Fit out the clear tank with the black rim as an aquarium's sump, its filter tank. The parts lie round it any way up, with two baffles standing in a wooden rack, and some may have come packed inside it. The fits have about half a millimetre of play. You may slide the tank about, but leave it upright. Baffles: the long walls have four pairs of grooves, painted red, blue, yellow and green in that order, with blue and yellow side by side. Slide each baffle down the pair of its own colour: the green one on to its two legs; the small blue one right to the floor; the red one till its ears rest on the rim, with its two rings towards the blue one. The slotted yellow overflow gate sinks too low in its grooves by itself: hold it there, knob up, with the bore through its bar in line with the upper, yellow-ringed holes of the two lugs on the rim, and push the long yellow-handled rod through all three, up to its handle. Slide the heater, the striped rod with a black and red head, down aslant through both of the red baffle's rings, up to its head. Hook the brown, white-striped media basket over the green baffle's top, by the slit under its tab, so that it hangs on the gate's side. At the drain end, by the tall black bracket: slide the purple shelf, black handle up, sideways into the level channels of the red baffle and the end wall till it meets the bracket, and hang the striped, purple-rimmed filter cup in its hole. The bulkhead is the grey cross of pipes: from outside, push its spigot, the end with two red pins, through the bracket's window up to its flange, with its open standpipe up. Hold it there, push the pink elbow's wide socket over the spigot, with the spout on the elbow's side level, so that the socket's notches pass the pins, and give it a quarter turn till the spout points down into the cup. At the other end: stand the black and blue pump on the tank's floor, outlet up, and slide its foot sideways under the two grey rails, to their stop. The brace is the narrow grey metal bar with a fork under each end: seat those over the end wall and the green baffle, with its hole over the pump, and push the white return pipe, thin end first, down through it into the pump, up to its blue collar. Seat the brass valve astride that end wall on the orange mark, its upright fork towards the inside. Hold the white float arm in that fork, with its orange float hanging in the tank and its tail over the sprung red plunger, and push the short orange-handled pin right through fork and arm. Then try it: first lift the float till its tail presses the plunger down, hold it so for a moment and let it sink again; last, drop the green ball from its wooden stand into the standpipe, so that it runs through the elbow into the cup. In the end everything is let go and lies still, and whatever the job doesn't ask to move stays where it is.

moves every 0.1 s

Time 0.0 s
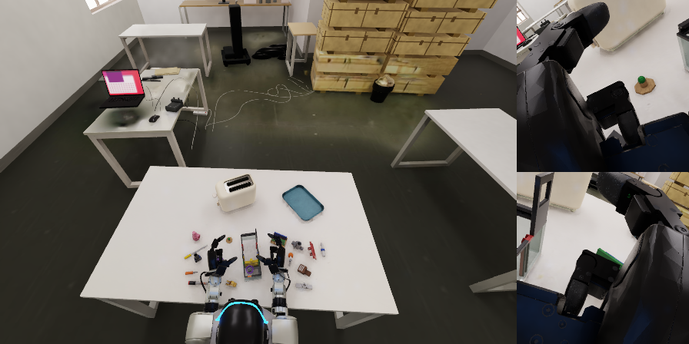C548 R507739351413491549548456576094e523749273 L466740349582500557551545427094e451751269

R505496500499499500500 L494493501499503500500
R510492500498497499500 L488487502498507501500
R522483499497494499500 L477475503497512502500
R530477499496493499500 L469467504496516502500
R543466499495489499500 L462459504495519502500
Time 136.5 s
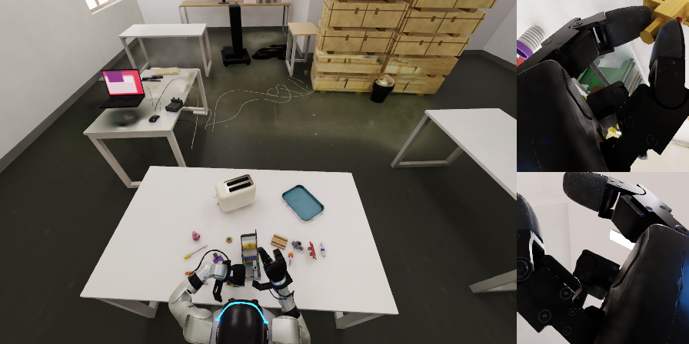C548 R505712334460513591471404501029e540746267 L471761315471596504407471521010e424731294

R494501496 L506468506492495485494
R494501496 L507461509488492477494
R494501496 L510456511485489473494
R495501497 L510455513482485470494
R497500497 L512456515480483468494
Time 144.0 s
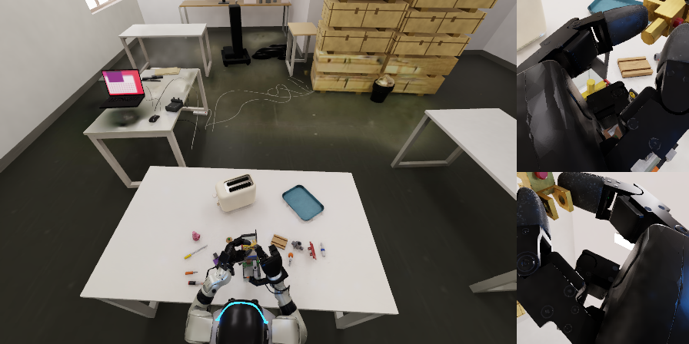C548 R500714339457514589473404501017e539746272 L491716340594473519518493402020e439746285

L500500500500500500505
L500500500500500500505
L500499500500500500505
L500500500500500500505
R499504498496497495490 L495497499500500500505
R497508495492493491490 L491493498500500500505
R495514492485487484490 L484492494501501500507
R494517491481483481490 L479493492503502500507
R493519489478480477490 L477504483507505500518
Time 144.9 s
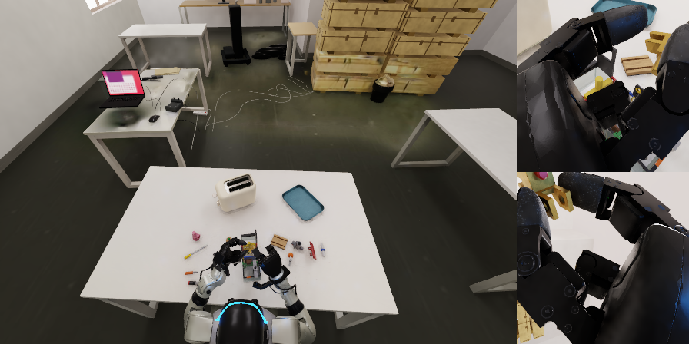C548 R498720336449539576452413512017e547742274 L485715338595473517516494401023e436745282

R492520488477479477490 L478513476510507500517
R493521487476478476490 L476520469514509500530
R493522487475478475490 L475521465517510500526
R494525488474479474490 L474523465518510501534
R495527488474480474490 L475523465518510501528
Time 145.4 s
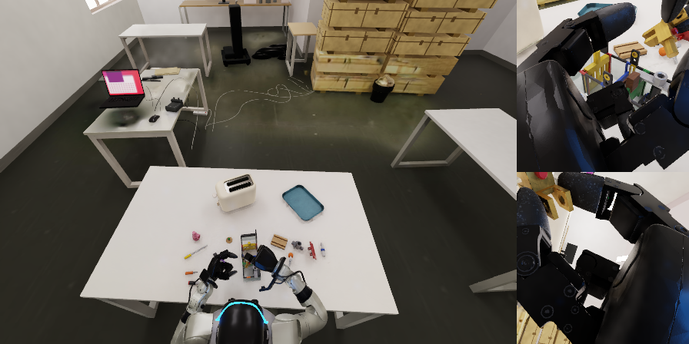C548 R493729330453580537418445515017e555731285 L474725324595469499502510401051e430743260

R496526489475481476490 L478521469516509502531
R497524491476483477490 L480520472514508502524
R498521493478485479490 L484517477511507501525
R497519493479486480490 L485516480509505501519
R498517494481487482490 L488512484506504501517
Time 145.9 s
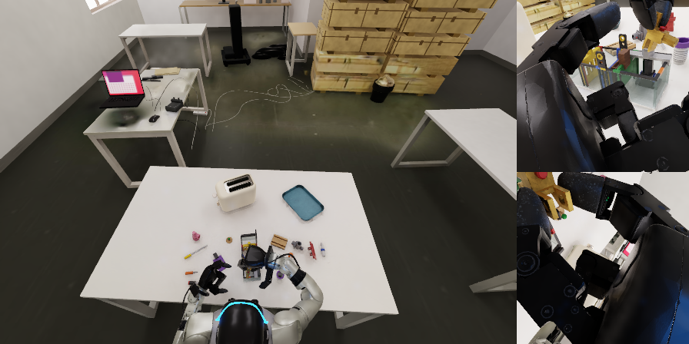C548 R490739325479598498402479502017e551724298 L467733313594472482490528405078e431742252

R498515495482487483490 L491510488504503501513
R499512497485490486490 L493507490503502500513
R499509498488492488490 L493507491502501500510
R500505501491495491490 L495505494501500500508
R500502502493497493490 L496503497500500500507
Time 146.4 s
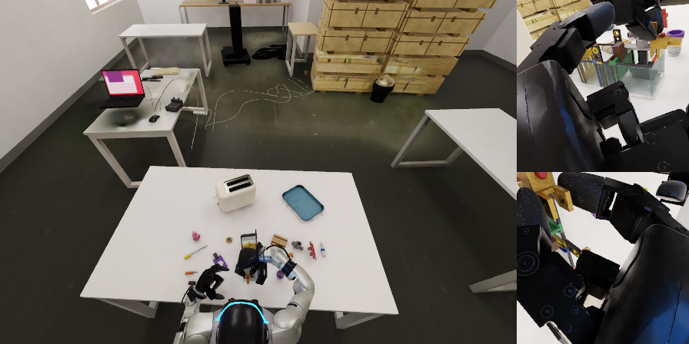C548 R488745322502597477401499487017e545722305 L465735310594473477487533406087e432742251

R500499504496499497490 L498501498499500499506
R501497504 L498501499499500499505
R501495506 L498501499499500499505
R500493506 L499501499499499500505
R500494506
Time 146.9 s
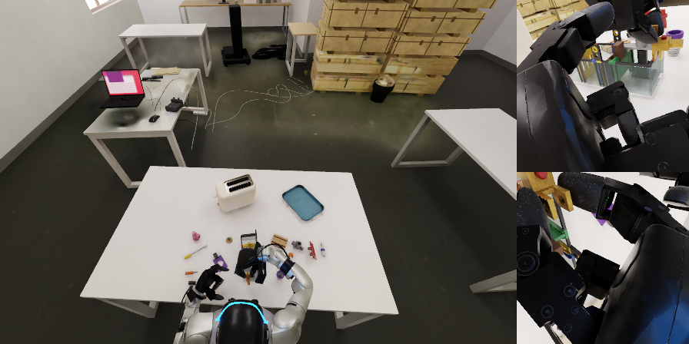C548 R489746321505596474401501485017e543722306 L464736309594473478487532406088e432742251

R500493506500502502490
R500494505
R500496503
R500498501
hold
